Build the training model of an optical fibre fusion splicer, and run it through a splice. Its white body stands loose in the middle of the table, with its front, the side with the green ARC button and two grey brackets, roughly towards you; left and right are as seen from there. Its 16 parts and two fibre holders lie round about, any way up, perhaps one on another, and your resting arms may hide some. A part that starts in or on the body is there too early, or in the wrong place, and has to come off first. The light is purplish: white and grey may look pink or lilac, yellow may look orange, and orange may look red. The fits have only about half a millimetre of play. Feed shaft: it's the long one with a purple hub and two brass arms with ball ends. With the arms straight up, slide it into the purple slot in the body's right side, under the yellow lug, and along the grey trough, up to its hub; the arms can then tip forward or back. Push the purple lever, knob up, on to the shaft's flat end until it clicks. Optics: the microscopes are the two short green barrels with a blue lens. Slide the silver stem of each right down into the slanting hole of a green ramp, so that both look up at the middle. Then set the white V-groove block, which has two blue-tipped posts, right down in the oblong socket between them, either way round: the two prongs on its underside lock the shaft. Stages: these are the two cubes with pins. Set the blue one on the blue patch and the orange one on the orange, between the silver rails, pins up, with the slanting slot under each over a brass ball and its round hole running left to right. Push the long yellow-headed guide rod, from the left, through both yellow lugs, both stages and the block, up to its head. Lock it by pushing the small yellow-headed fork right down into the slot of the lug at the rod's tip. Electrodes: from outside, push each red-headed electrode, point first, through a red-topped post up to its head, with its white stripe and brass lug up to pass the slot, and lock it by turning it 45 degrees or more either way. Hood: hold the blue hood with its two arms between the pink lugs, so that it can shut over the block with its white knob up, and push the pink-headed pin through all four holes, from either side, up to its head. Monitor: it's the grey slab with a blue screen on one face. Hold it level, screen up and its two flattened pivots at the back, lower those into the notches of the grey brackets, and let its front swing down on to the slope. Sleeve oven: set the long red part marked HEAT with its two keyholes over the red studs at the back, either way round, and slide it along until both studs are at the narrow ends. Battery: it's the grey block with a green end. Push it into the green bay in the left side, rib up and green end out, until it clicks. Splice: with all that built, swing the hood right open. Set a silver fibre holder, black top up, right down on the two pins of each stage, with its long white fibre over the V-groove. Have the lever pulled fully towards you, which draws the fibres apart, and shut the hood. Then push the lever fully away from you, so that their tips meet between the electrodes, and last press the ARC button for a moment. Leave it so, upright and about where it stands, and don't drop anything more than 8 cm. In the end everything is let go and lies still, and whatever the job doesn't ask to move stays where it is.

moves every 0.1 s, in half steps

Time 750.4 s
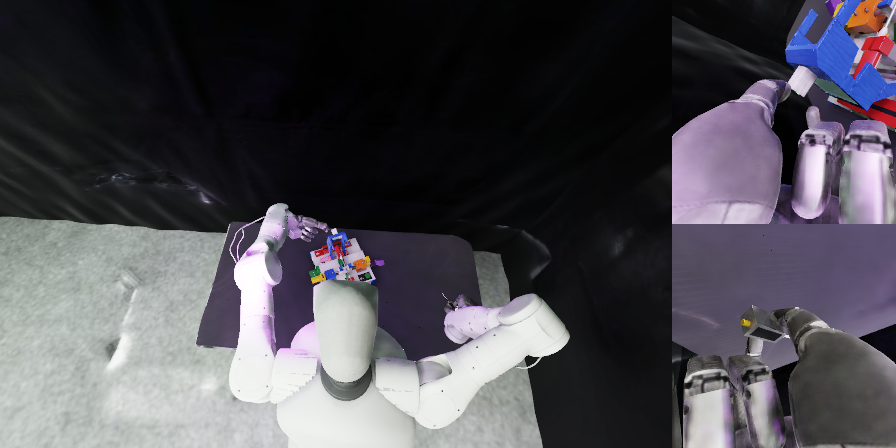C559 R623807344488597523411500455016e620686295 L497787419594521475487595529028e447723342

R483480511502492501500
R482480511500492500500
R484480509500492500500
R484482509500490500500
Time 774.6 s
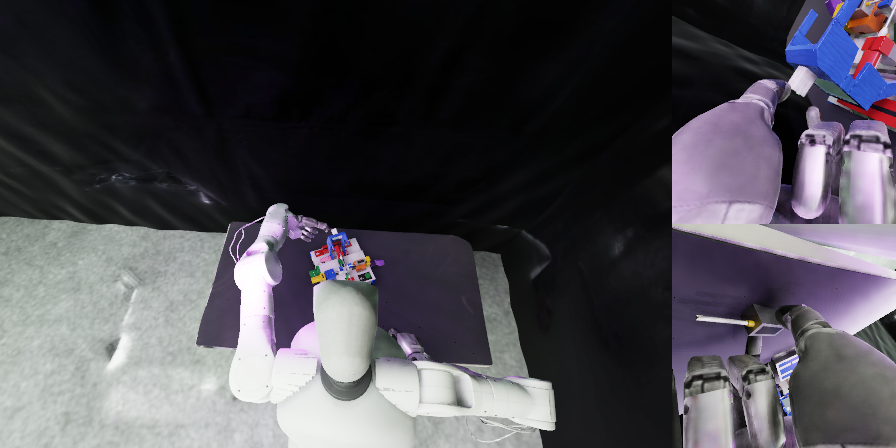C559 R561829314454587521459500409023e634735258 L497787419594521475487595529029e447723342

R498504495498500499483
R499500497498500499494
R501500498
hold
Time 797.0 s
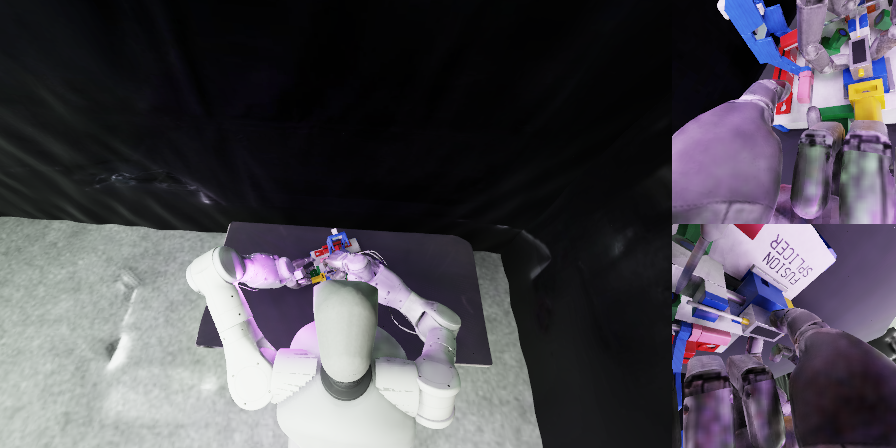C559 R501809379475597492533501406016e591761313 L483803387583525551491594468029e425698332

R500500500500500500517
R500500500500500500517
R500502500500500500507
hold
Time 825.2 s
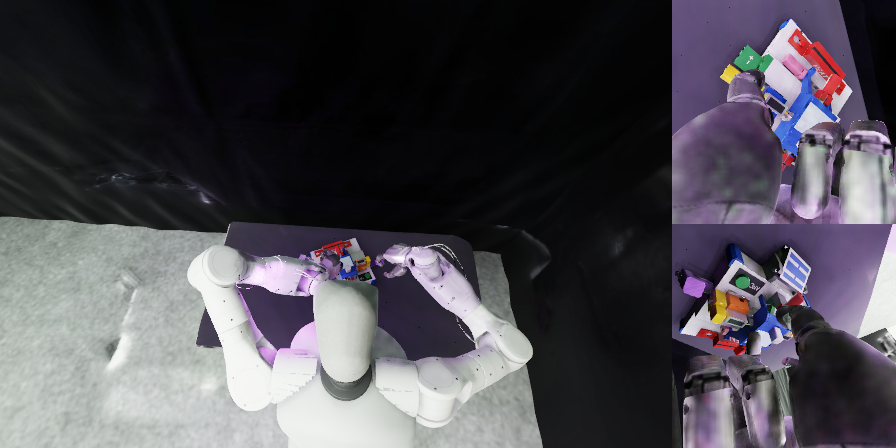C559 R554783372475597491533500405027e627738291 L496787380475569568594501534080e426692330

L491510501e510492501
L493508502e513488500
L495506502
L493506502
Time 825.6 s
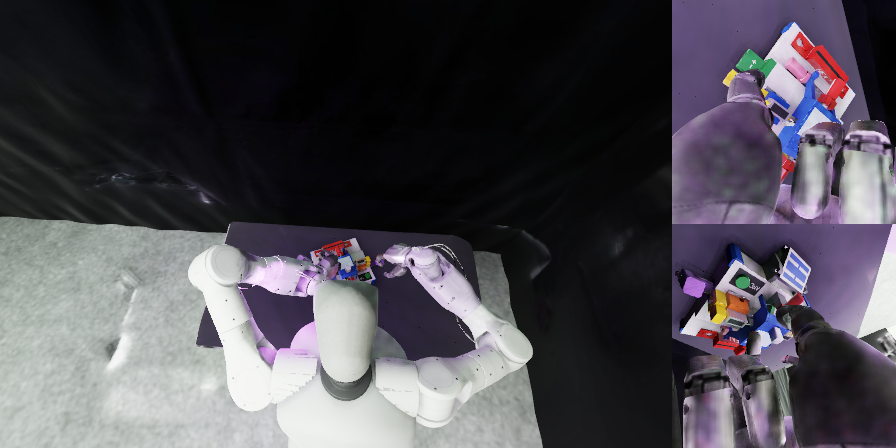C559 R554783372475597491533500405027e627738291 L494789380475569568594501534080e427691330

L496506501
L496506501
L496506501
L495506502e510494501
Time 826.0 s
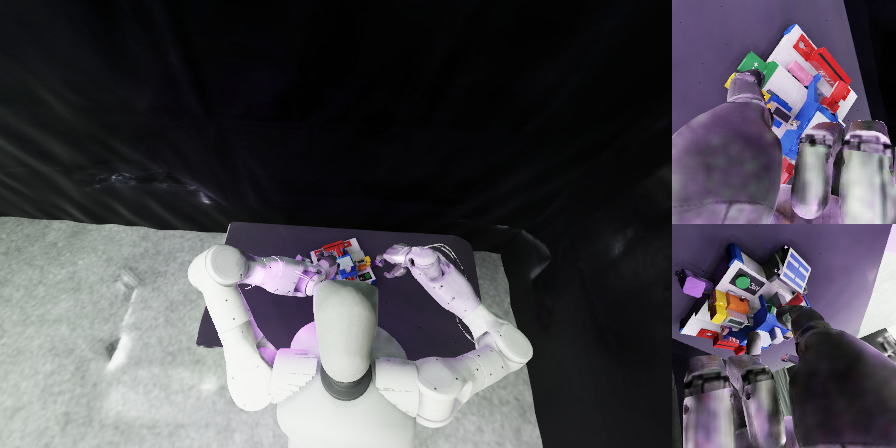C559 R554783372475597491533500405027e627738291 L493790380475569568594501534080e427692330

L495506502e510492501
L497504501
L496506501
L496506501
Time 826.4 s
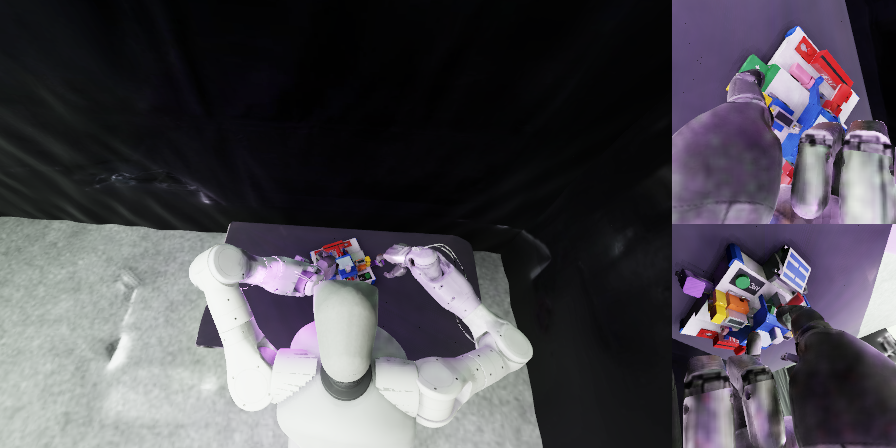C559 R554783372475597491533500405027e627738291 L492791381475569568594501534080e428691331

L496506501
L496506501
L497504501
hold
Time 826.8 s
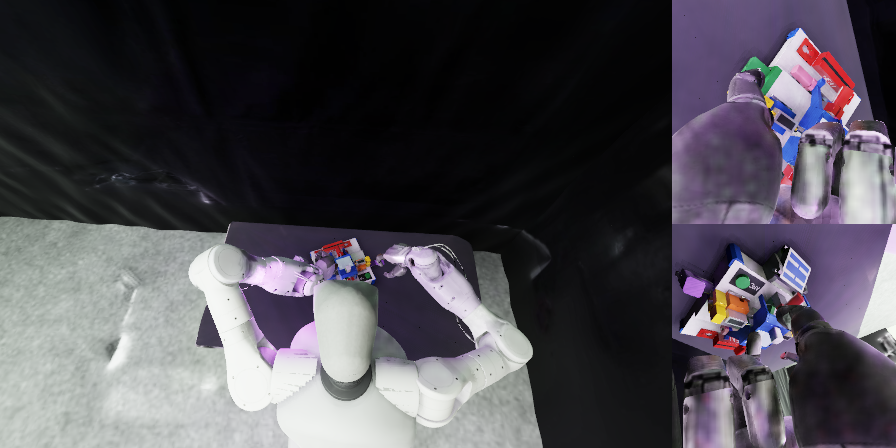C559 R554783372475597491533500405027e627738291 L491792381475569568594501534080e428692331

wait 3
R498500499e500500500
R492500497499500502500e500502500
R487498494498500506500e498504499
R482496492495498509500e497504501
R477496488494498513500e497504503
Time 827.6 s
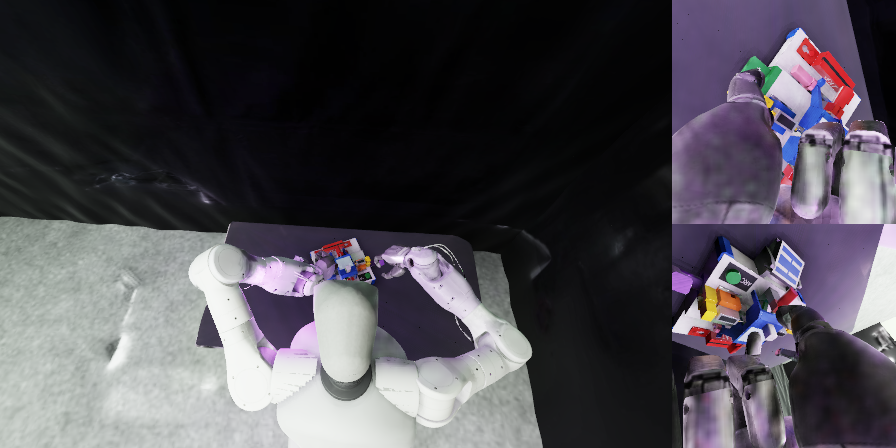C559 R551782370470595489533499406027e627739291 L491792381475569568594501534080e428692331

R472494484491498514500e497506501
R468492483490498516500e495508502
R462488481489498520500e495510502
R459486478486498523500e495510502
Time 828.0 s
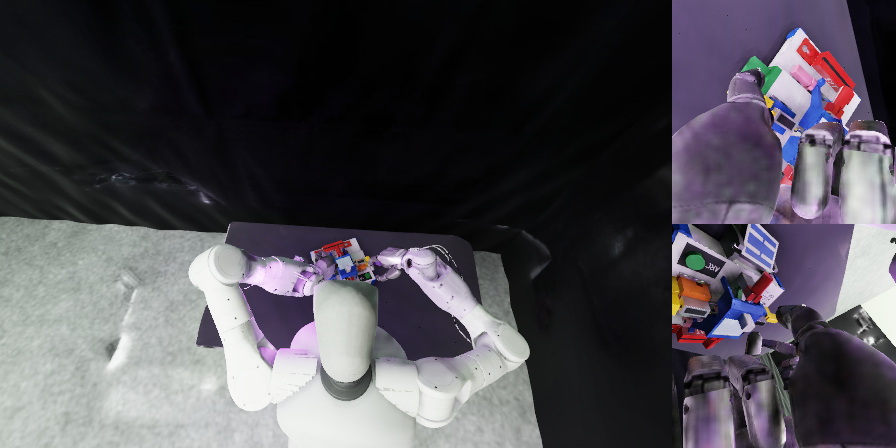C559 R543780366458589481535496406027e626741291 L491792381475569568594501534080e428692331

R456482474485498525500e495512502
R454478474485498526500e493512502
R452474473482496528500e492514504
R452468473481496530500e492514504
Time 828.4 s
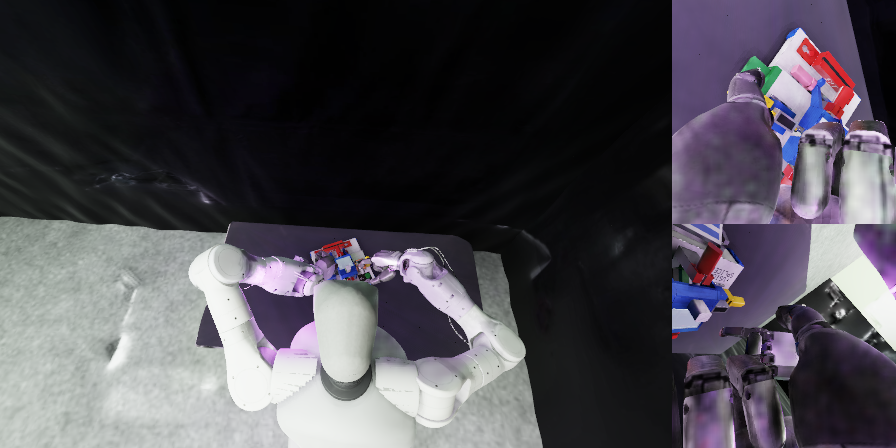C559 R533774360441575469538492408027e625743292 L491792381475569568594501534080e428692331

R453462471481498531500e493516502
R453458471478498535500e491518501
R455454472475496536500e490518503
R458448475475496536500e490518503
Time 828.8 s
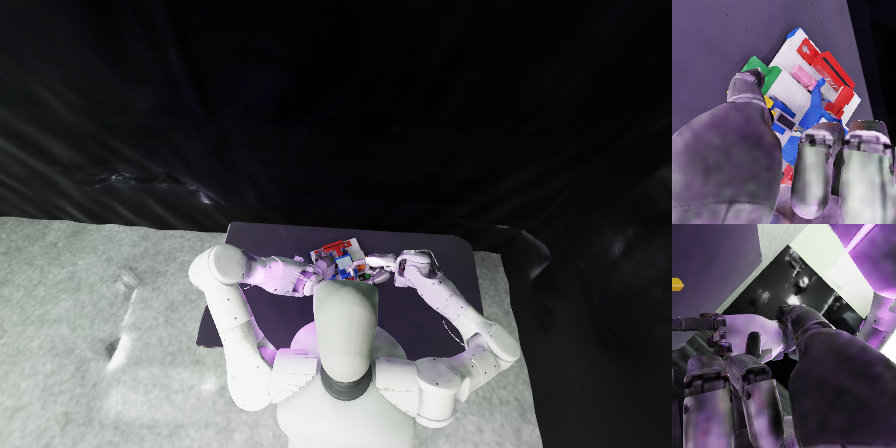C559 R524765355427554458542487410027e623747292 L491792381475569568594501534080e428692331

R462442476474498538500e489520501
R465438478474498540500e490520499
R472434482471498541500e488520498
R479430487471498543500e488522498
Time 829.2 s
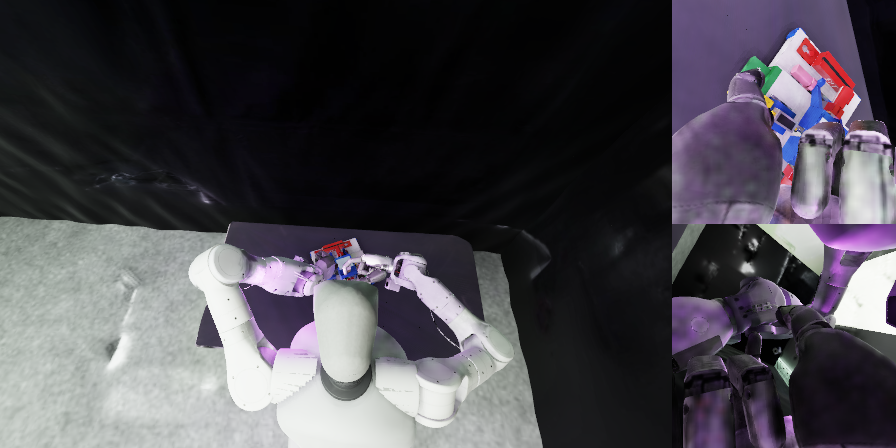C559 R516749350416515448549482415027e621751292 L491792381475569568594501534080e428692331

R484428490471498543500e488522498
R491426495468498544500e486522497
R500428500466498545500e486524497
R508430507466496545500e485524495
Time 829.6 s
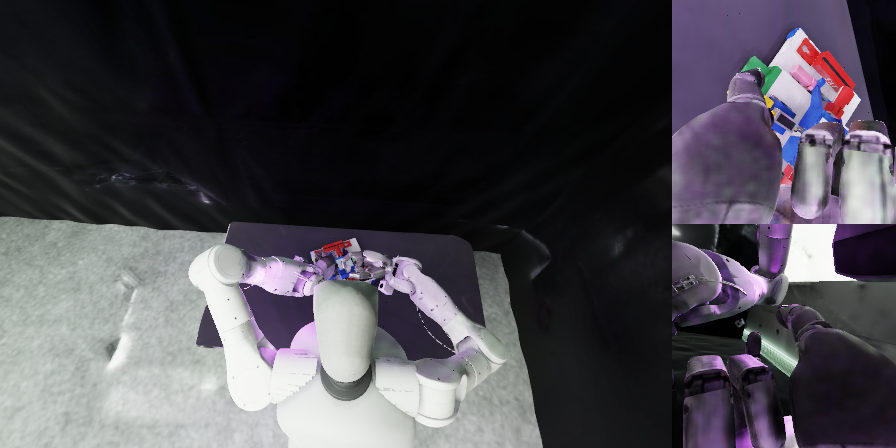C559 R515733350419472448558480421027e618756291 L491792381475569568594501534080e428692331

R516430514466496545500e484524497
R525434519463498547500e485524493
R532442524463498547500e484524490
R538448530463496547500e484524490
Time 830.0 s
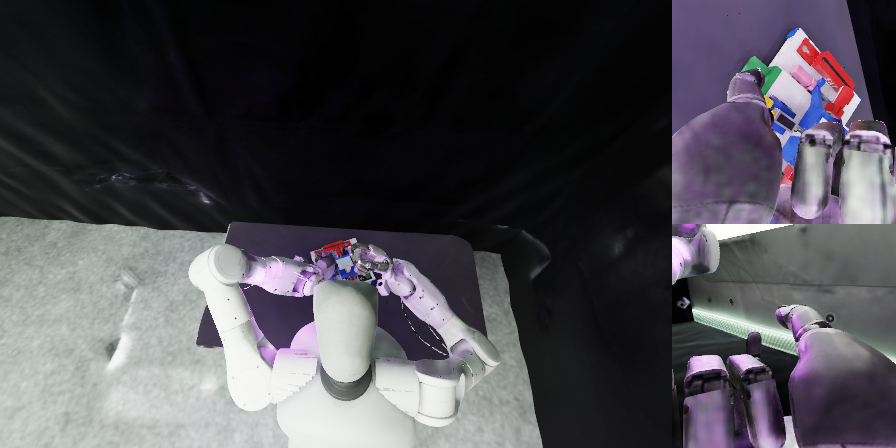C559 R522718355437433460567481428027e614761289 L491792381475569568594501534080e428692331

R545454536460496548500e482524490
R550464540459496547500e483524488
R553476543460496548500e483524488
R556486547461496546500e483524488
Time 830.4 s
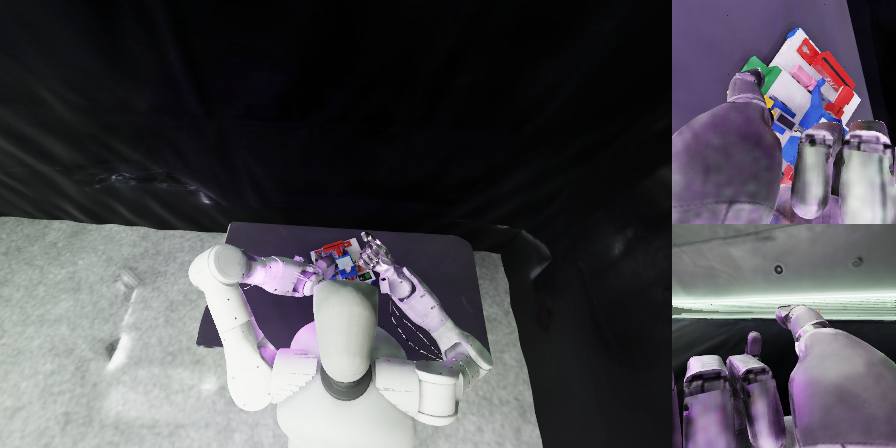C559 R534711364469406484575486435027e611767287 L491792381475569568594501534080e428692331

R562496548459496547500e482524485
R562508548459494547500e482522485
R561518550460494548500e482522485
R557528549461494546500e480522485
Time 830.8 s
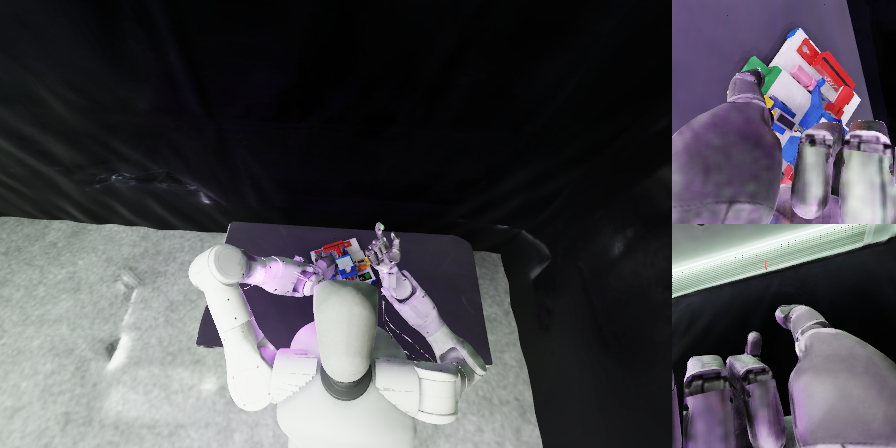C559 R546712374500401511581494441027e607771284 L491792381475569568594501534080e428692331

R555538548461492546500e481520483
R552548545460492548500e481520483
R547556541463492547500e481520483
R542564538463492547500e481518481
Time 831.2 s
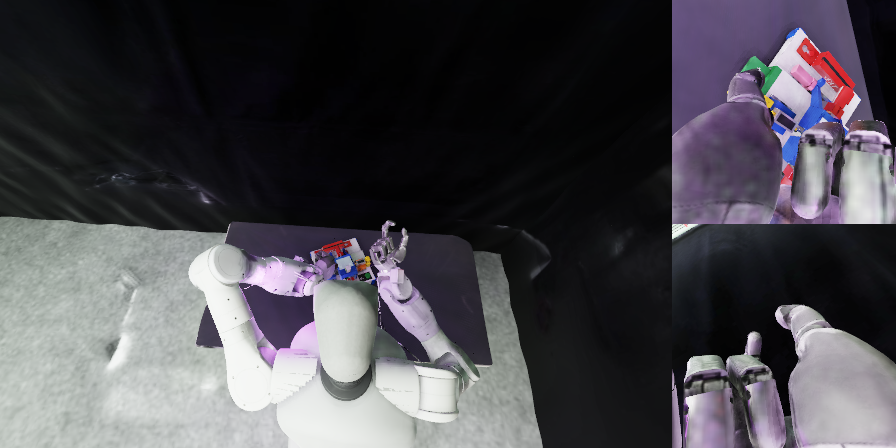C559 R558723384533415540584507446027e603775281 L491792381475569568594501534080e428692331

R538570532463492547500e481518481
R531572527466492545500e481516481
R526576524468490544500e481516481
R519578519468490544500e482516479
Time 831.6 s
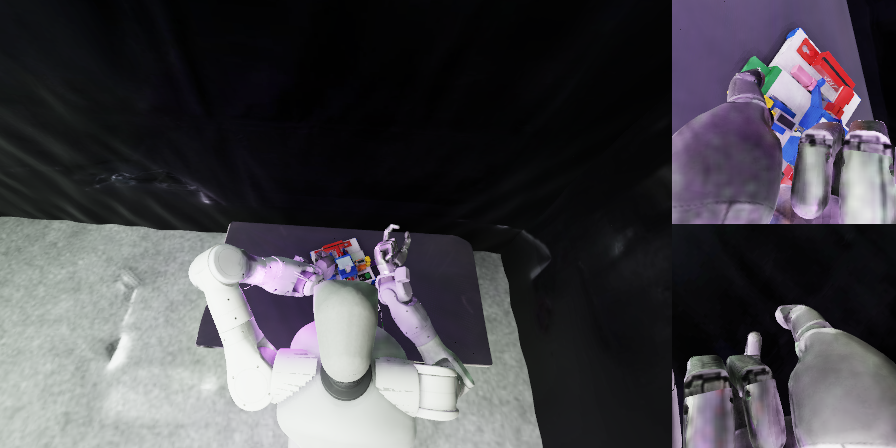C559 R566741392557449565582524448027e599779276 L491792381475569568594501534080e428692331

R512580515468492544500e481514481
R508580509471492543500e481514481
R502576505473492543500e482512479
R497574501473492542500e483512482
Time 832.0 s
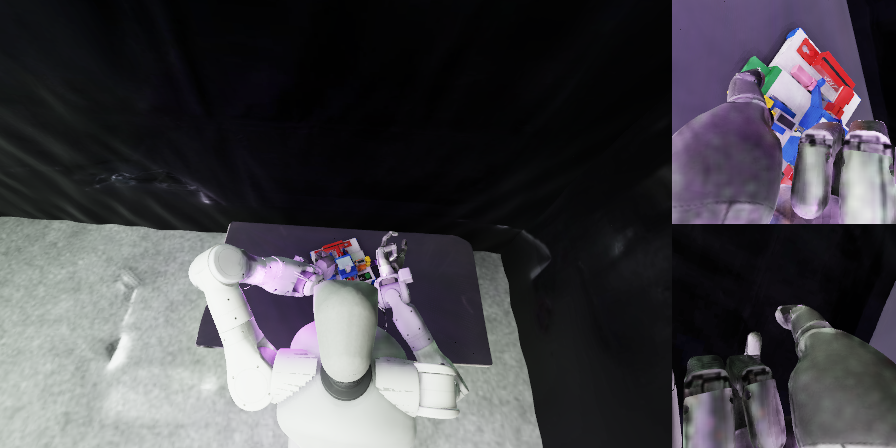C559 R568756393563481575575537446027e595782272 L491792381475569568594501534080e428692331

R492572497476492540500e484510480
R489568496478492541500e483510482
R485562493479492537500e483508482
R482556490480492535500e485508482
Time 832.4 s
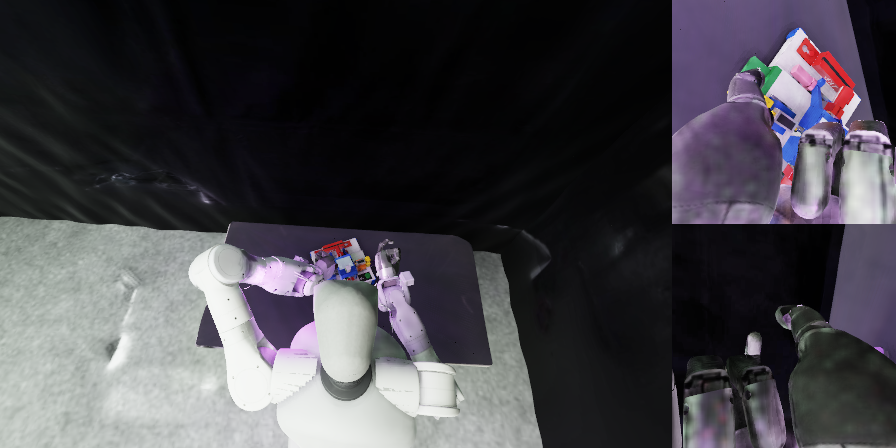C559 R565773392558518580564550442027e591784268 L491792381475569568594501534080e428692331

R481552487481494536500e485506482
R481548487482494534500e487506483
R481544487485494533500e486506485
R479540487485496531500e486506485
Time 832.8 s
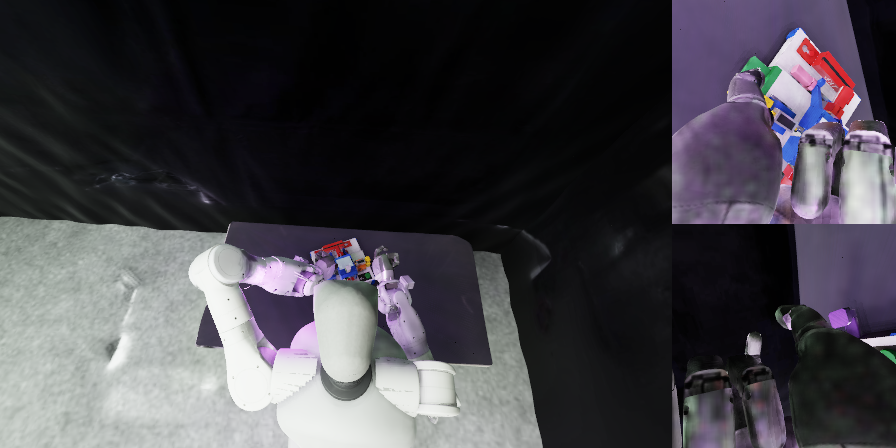C559 R561784390547542578553557438027e588785264 L491792381475569568594501534080e428692331

R479534487487496527500e487504487
R481528487489496526500e489504488
R483524488490496524500e491502489
R483522488491498520500e491502490
